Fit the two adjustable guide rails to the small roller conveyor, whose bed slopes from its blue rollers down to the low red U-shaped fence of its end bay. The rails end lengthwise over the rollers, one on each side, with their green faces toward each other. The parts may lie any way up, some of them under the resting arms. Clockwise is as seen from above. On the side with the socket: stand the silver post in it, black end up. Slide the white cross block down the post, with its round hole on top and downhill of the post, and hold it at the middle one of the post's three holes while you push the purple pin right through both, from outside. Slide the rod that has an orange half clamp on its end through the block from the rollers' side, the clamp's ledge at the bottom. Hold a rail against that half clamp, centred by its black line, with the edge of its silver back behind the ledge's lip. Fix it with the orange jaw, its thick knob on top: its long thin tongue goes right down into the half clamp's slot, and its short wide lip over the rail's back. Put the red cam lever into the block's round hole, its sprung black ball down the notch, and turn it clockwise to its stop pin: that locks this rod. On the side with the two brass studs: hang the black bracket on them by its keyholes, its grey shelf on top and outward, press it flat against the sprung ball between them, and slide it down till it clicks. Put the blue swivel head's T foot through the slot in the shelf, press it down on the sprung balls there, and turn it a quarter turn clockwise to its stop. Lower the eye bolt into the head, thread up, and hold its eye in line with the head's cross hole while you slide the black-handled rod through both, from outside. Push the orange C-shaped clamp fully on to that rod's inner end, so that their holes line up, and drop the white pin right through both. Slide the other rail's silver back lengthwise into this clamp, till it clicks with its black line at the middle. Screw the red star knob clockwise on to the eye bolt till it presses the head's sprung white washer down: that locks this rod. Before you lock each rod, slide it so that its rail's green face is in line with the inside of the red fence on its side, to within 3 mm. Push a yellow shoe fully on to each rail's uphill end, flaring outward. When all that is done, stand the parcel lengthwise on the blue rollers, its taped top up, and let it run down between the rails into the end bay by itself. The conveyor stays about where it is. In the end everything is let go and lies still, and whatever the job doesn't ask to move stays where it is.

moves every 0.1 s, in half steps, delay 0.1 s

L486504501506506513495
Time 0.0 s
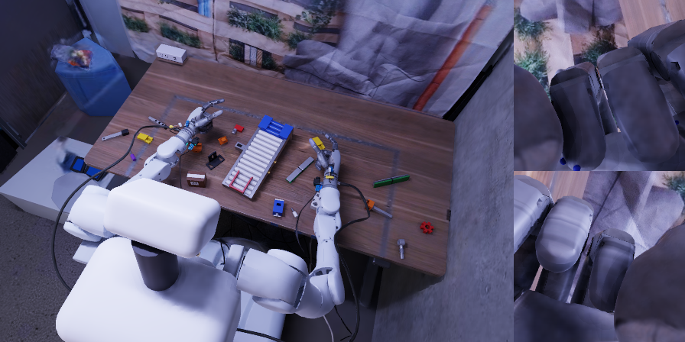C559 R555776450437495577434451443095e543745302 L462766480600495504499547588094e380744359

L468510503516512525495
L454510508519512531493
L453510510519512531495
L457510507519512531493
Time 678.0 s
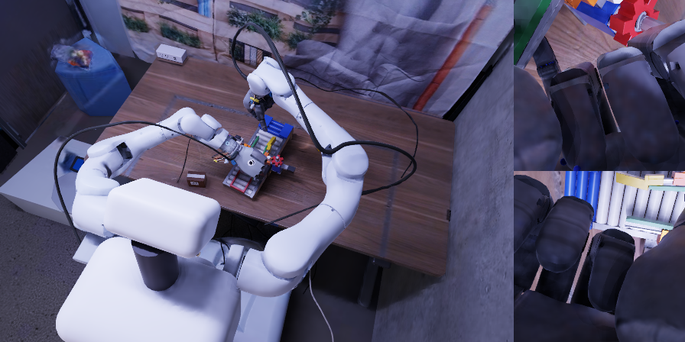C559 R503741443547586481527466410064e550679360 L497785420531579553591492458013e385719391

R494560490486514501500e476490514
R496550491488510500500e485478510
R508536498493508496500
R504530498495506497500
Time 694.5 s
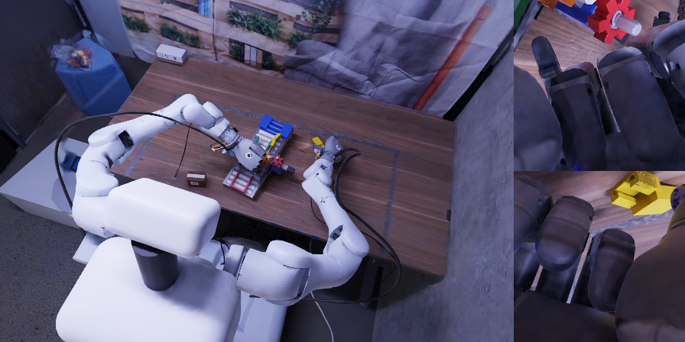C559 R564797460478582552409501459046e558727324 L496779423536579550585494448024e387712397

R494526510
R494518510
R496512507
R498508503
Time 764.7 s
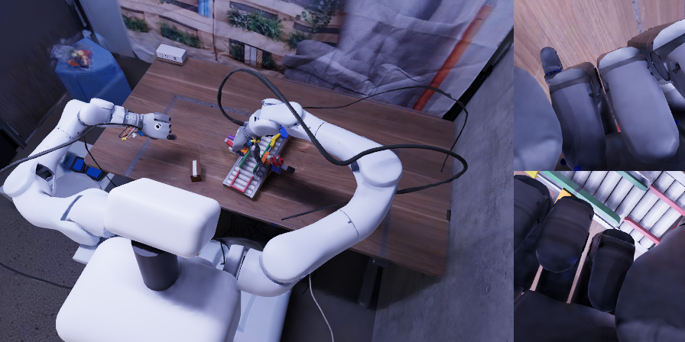C559 R493752415542591506570472434078e565667346 L406774454493574567599499512050e344707359

R448530507508472507500
R444534509509468508500
R439536509508466509494
R438536511507468508494
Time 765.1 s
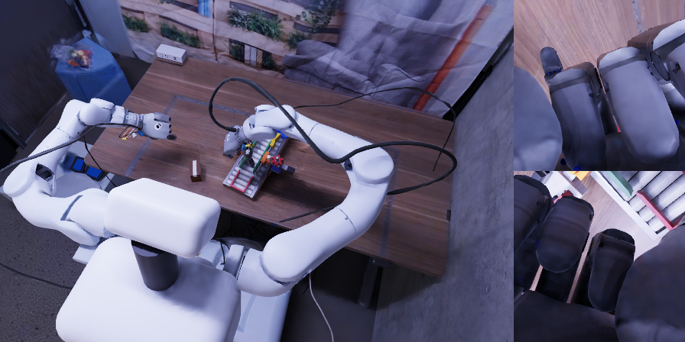C559 R485757417536591518582478446078e563670349 L406774454493574567599498512050e344707359

R438536511508468507500
R437536510509466508500
R437536510508466509500
R438536511508468509500
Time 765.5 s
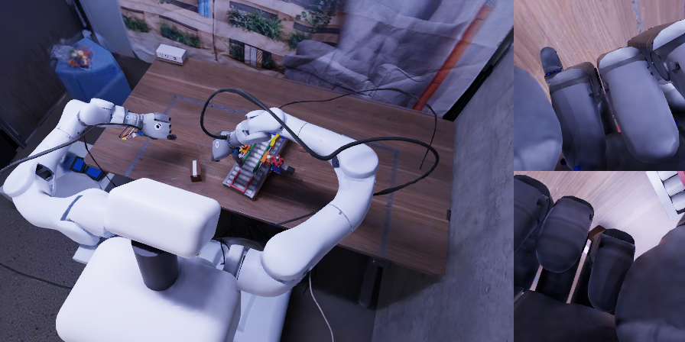C559 R471765420523591534594487469074e556676355 L406774454493574567599498512051e344707359

R438536511509468508495e463540525
R438536508509468508495e459538523
R459522504503482506500
R466518503501484505500
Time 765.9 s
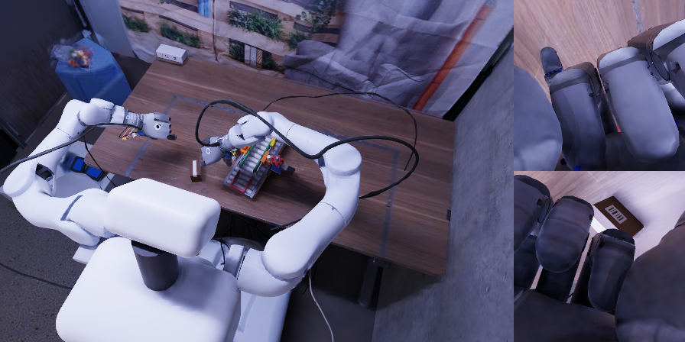C559 R461771422511589543599493489069e550682359 L406774454493574567599498512051e344707359

R465520510506480506500
R460524505504480505500
R479518500502490501500
R483512502502492501500
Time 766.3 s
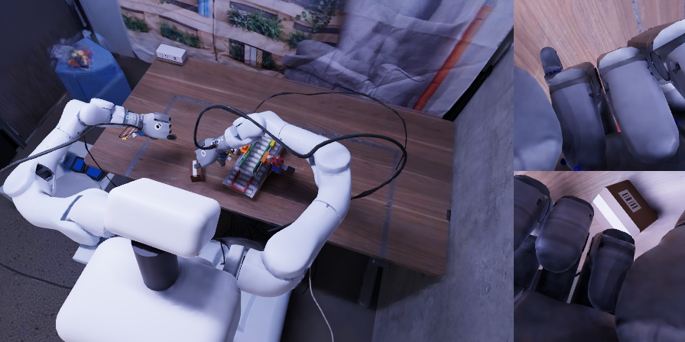C559 R454774424502588547600497501069e544684362 L406774454493574567599498512051e344707359

R482512503503488502500
R480512502503490502500
R485512503503492502500
R486510501501492503500
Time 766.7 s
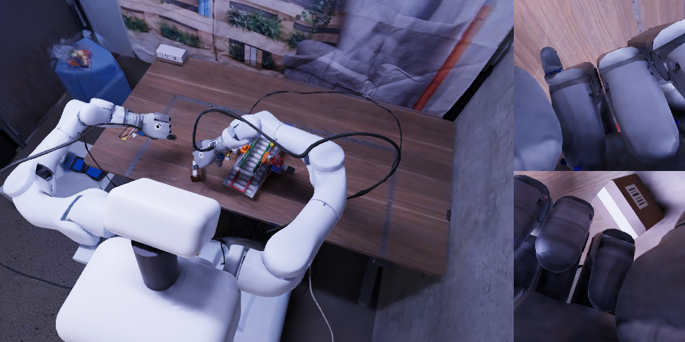C559 R450777424498587549600498508069e541685364 L406774454493574567599498512051e344707359

R486510501501492503500
R487510502502494501500
R487510502502494501500
R491506500
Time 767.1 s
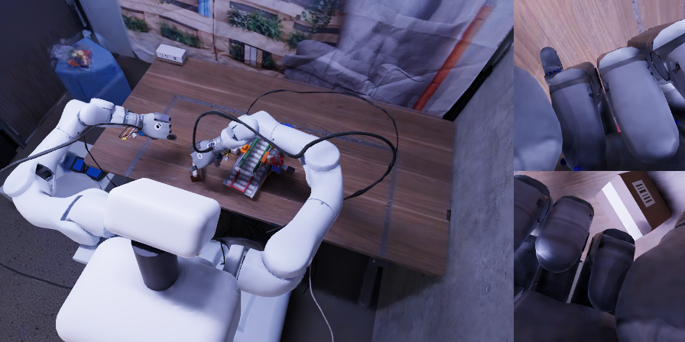C559 R448778425494587550599499513069e539686364 L406774454493574567599498512051e344707359

R496502500
hold
hold
R488514500
R476528502
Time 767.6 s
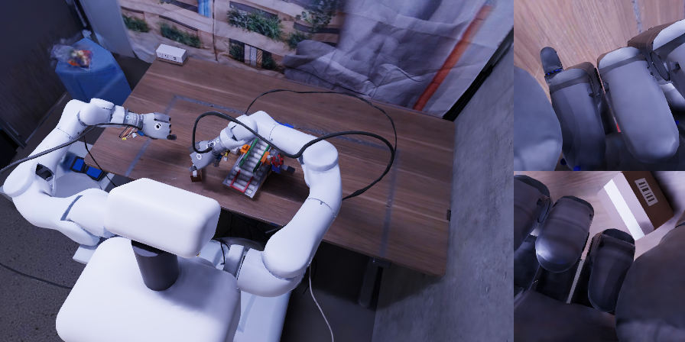C559 R447779425493586550599500514069e537687365 L406774454493574567599498512051e344707359

R469536498500500500494
R469536498499502502494
R470536499499502502495
R471538502
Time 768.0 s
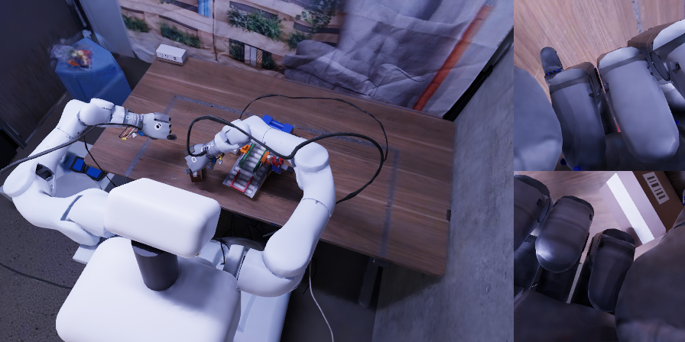C559 R441785426493586550599500514061e532691366 L406774454493574567599498512051e344707359

R471538502
R473538503
R482534508498500499496
R490532510
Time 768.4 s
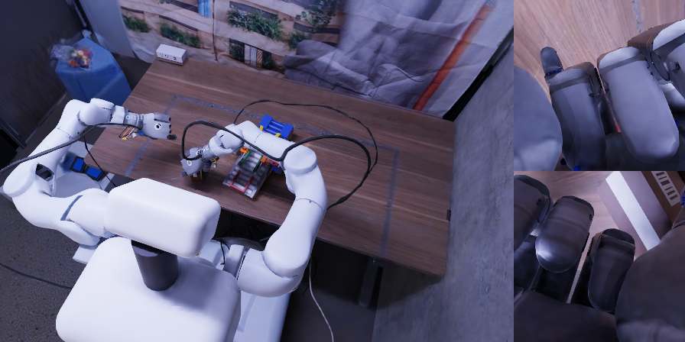C559 R436792427493586550599501513058e526695366 L406774454493574567599498512051e344707359

R498524512
R500520509
R499514506
R498510503
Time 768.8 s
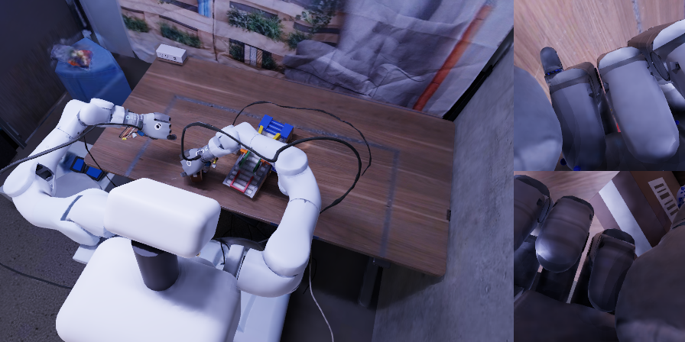C559 R435796429493587549599500513054e521697367 L406774454493574567599498512051e344707359

R499506502
hold
R500502500500500500460
R498500499500500500460
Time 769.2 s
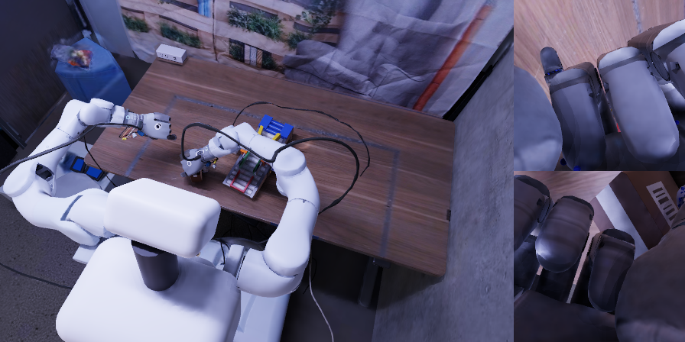C559 R435797429493587549599500513047e520698367 L406774454493574567599498512051e344707359

R499500497500500500465
R499500497500500500465
R498500499500500500465
R498498499
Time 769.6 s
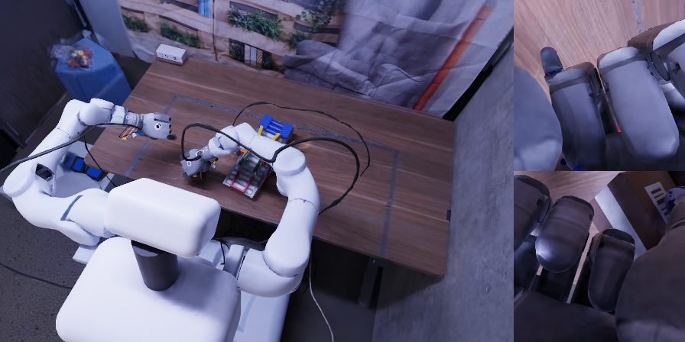C559 R435797429493587549599500513039e520698367 L406774454493574567599498512051e344707359

R500494500
R500488500
R500482500
R497470501
R496464502
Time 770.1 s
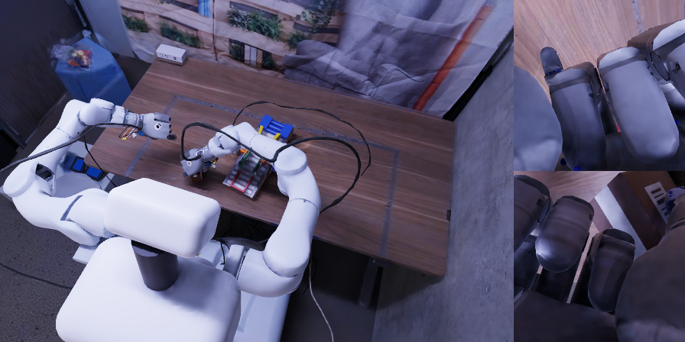C559 R435796429494587549599500513039e521697367 L406774454493574567599498512051e344707359

R495460504
R497460505
R498472503
R498484503
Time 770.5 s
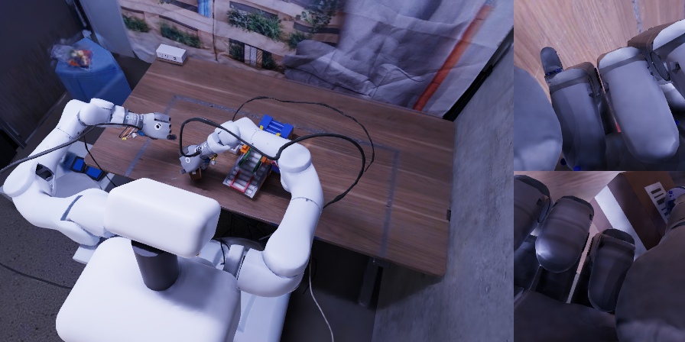C559 R435790429494587549599500513039e523694367 L406774454493574567599498512051e344707359

R497494501
R497494501
R497494501
R496494502
R498494503
R498494503
R497494501
R497494501
R497494501
R496494502
R498494503
R499494502
R499496502
R506476506502502501490
R515456511
R526430519502506501490
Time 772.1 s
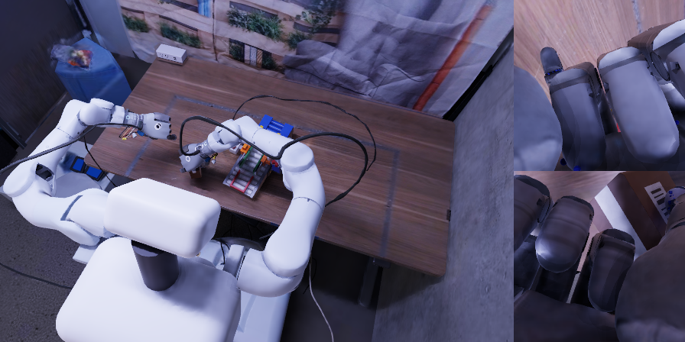C559 R436787429494587549599500512039e525692367 L406774454493574567599498512051e344707359

R530416524502508501490
R537404528504508500490
R540396530504510500490
R547394531504510500490
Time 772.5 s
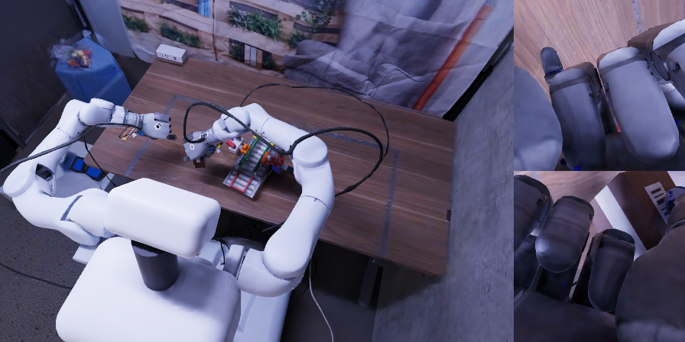C559 R443772432497587550600500507039e532684367 L406774454493574567599498512051e344707359

R549396535504510500490
R557402537504512500490
R562406540504514500490
R562426540504514500490
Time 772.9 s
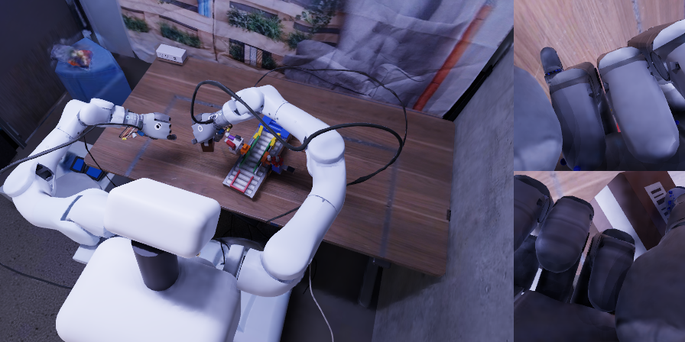C559 R452756438500586551600500500039e539676365 L406774454493574567599498512051e344707359

R557444537504514500490
R555458533504512500490
R558468535504512500490
R563476538504514500490
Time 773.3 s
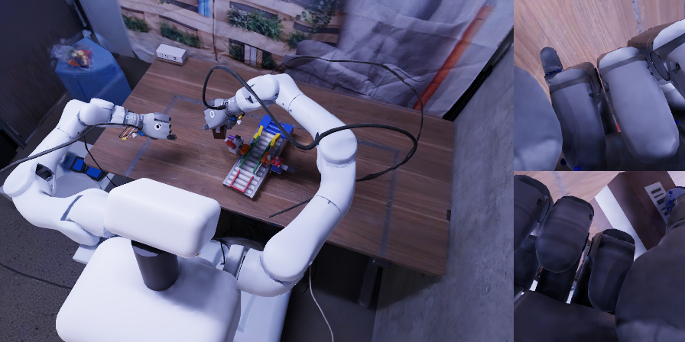C559 R464745444505585553600500490039e544670363 L406774454493574567599498512051e344707359

R565480539503516499490
R565488539503516499490
R565494539504514500490
R565500539504514500490
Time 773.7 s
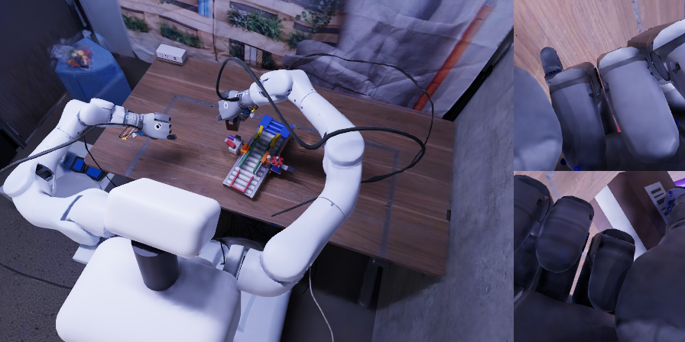C559 R478741452512584554598500480039e548669361 L406774454493574567599498512051e344707359

R564512537503514499490
R563520536503514499490
R564524534503514499490e509524496
R562530533502514501490
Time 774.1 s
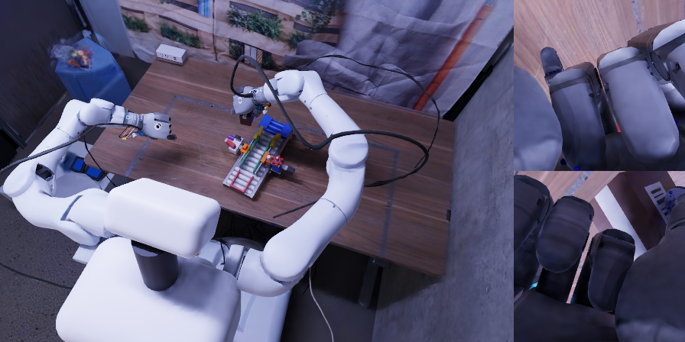C559 R490744460517582554596499471039e550670360 L406774454493574567599498512051e344707359

R554536531501514503490
R551538531502514501490
R550544529503512499490
R547550527502510501490
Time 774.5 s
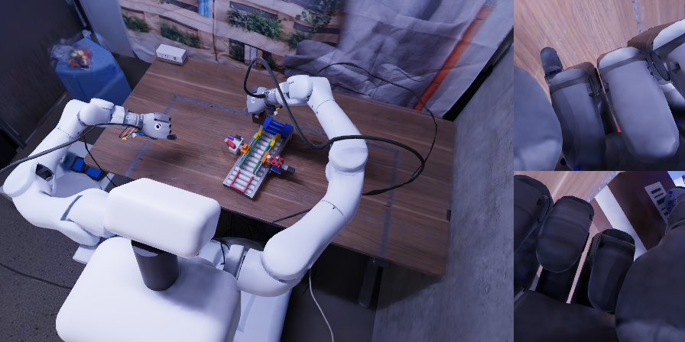C559 R502751466522581554592500462039e550675360 L406774454493574567599498512051e344707359

R546554524502510501490
R544552523502510501490
R537546519500508500490
R528538516500508500490
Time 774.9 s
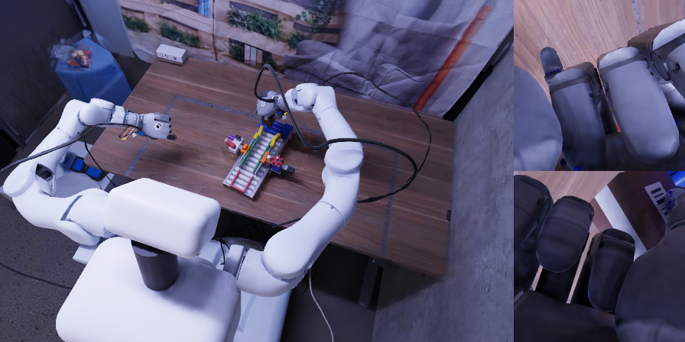C559 R511760471525581553590501456039e548680360 L406774454493574567599498512051e344707359

R518526513
R512524507
R506524506
R504522505501502498490
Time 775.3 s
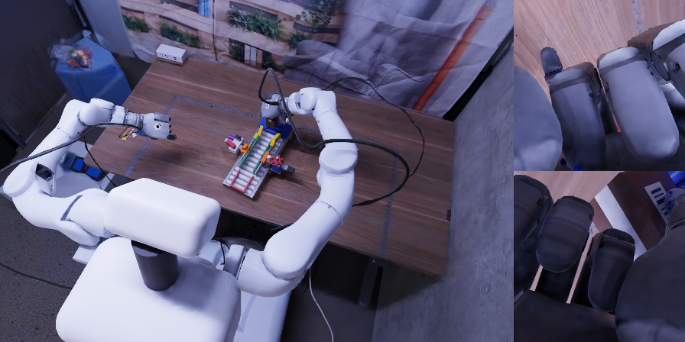C559 R514766473527581553588501453039e546683362 L406774454493574567599498512051e344707359

R503518502
R503516502
R501516503
R502516504
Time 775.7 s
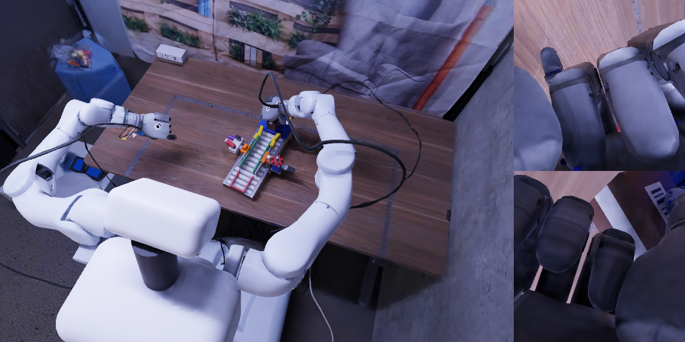C559 R515769473528580553588501453039e545685362 L406774454493574567599498512051e344707359

R502514504
R503508502
hold
hold
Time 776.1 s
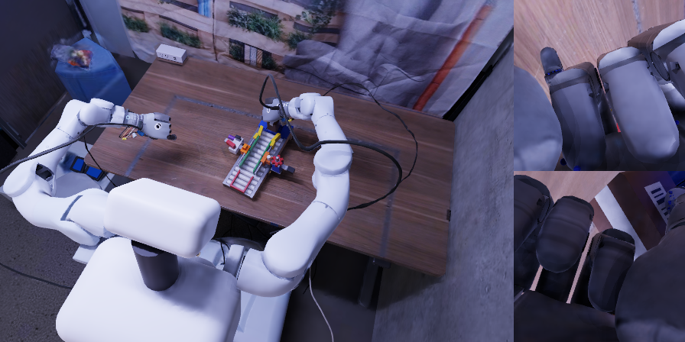C559 R516772473528580553588501453039e543686362 L406774454493574567599498512051e344707359

hold
R499504502
R499508502
R501516503
R501522503
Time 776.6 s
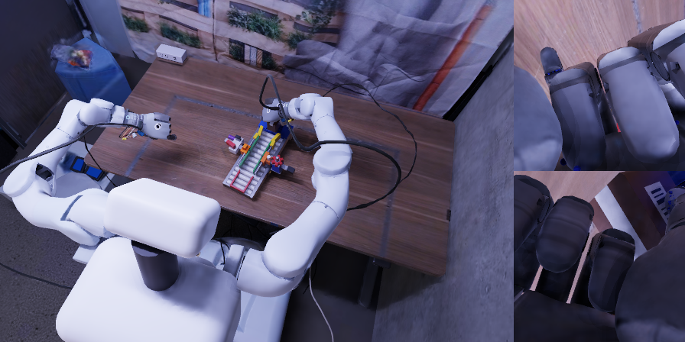C559 R516773474528580553588501453039e543687363 L406774454493574567599498512051e344707359

R502522501
R503518499
R502512501
R499510502
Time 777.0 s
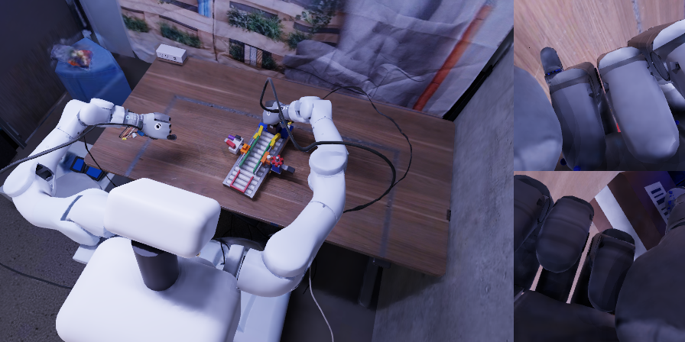C559 R516776474528580553588501453039e541689363 L406774454493574567599498512051e344707359

R499508502
R500506500
hold
hold
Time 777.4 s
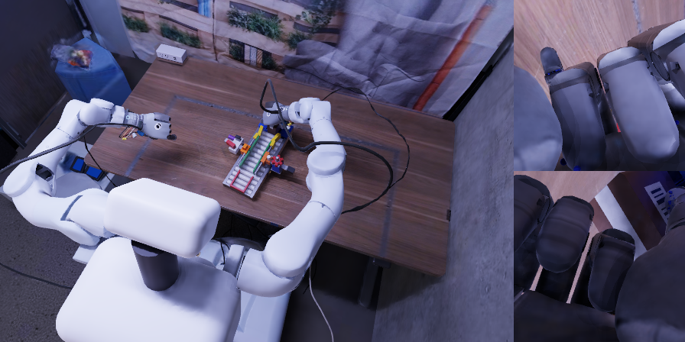C559 R516778474528580553588501453039e540690363 L406774454493574567599498512051e344707359

R500500500500500500523
R500500500500500500523
R500500500500500500517
hold
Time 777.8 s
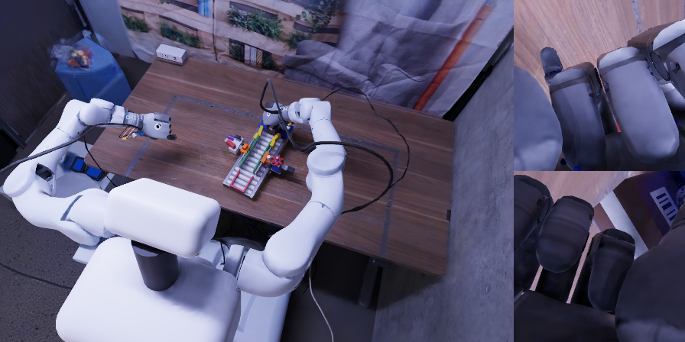C559 R516778474528580553588501453054e540690363 L406774454493574567599498512051e344707359

hold
hold
hold
R498494499
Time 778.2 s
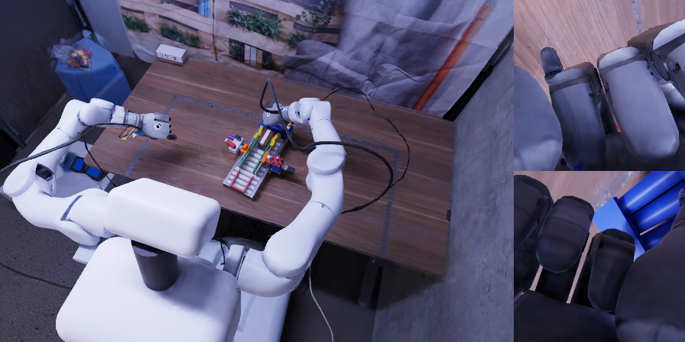C559 R516778474528580553588501453055e540689363 L406774454493574567599498512051e344707359

R499490497
R497476494
R495468493
R492456491
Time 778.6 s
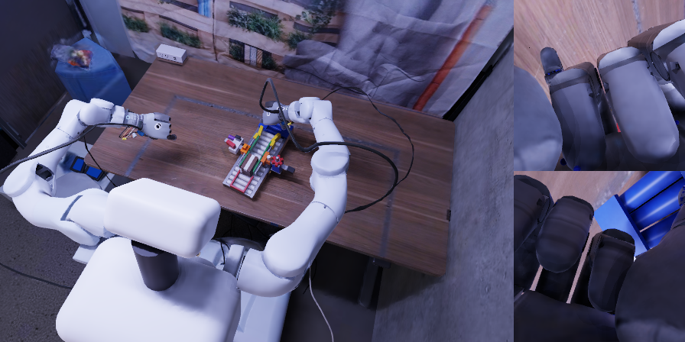C559 R516775473528580552588500452055e543688362 L406774454493574567599498512051e344707359

R491450488
R494466494
R496484500
hold
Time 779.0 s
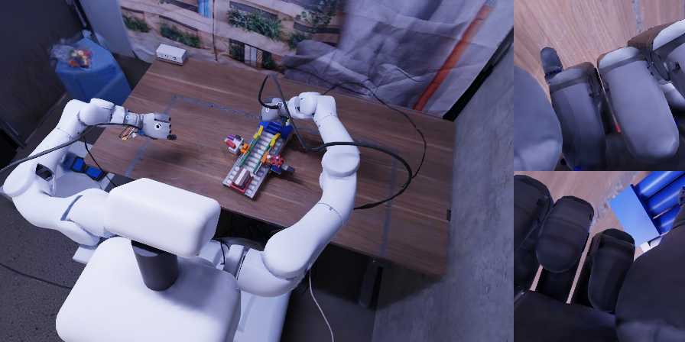C559 R515769472528580553588501452055e548685360 L406774454493574567599498512051e344707359

hold
hold
hold
hold
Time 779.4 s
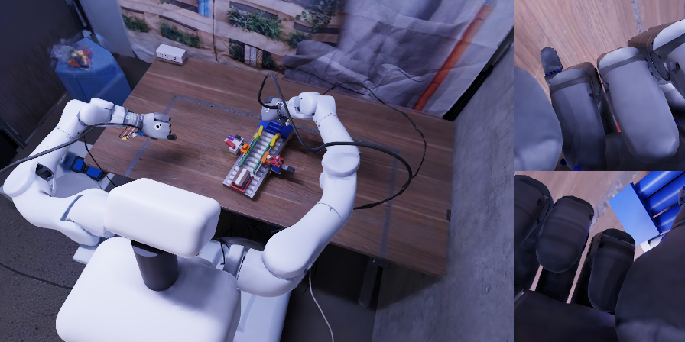C559 R514768471528580553588501453055e548685360 L406774454493574567599498512051e344707359

hold
hold
hold
R500480500
R500460500
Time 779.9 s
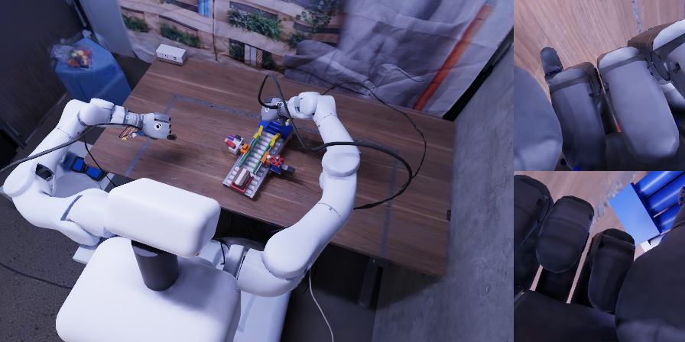C559 R514768471528580553588501453055e548685360 L406774454493574567599498512051e344707359

R501436503502500501493
R501424503502500501493
R500448504
R498478503
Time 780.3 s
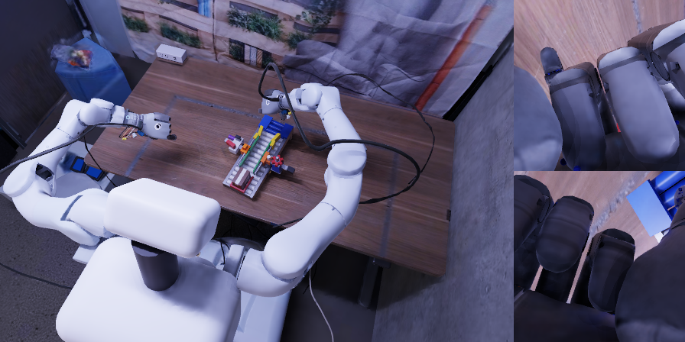C559 R515759471528581552588501452051e550680359 L406774454493574567599498512051e344707359

hold
R499504497
hold
hold
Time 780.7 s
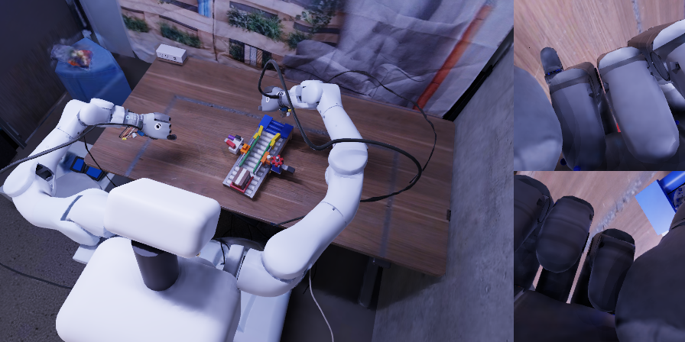C559 R514755471527580553588501452051e550678359 L406774454493574567599498512051e344707359

hold
hold
hold
hold
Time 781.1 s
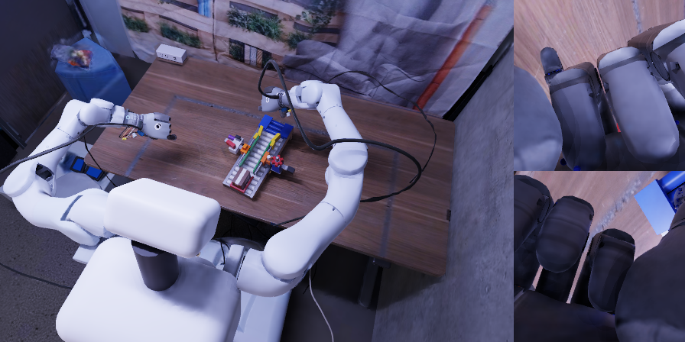C559 R514756471527580553588501452051e550678359 L406774454493574567599498512051e344707359

hold
hold
hold
hold
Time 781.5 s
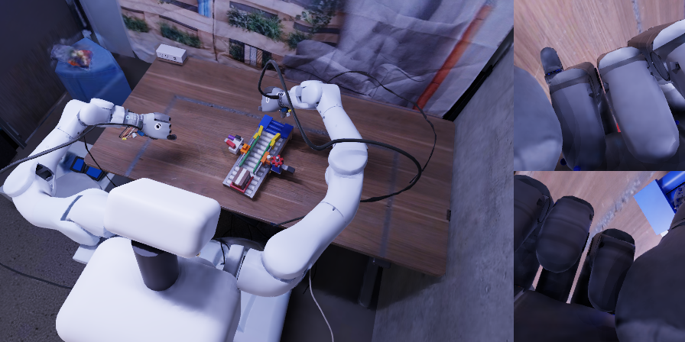C559 R514756471527580553588501452051e550678359 L406774454493574567599498512051e344707359

hold
hold
hold
hold
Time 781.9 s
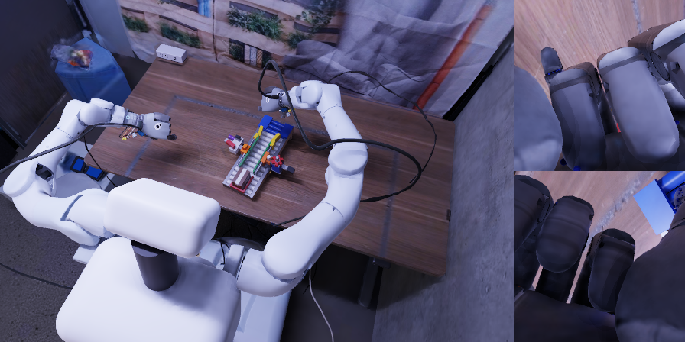C559 R514756471527580553588501452051e550678359 L406774454493574567599498512051e344707359

done
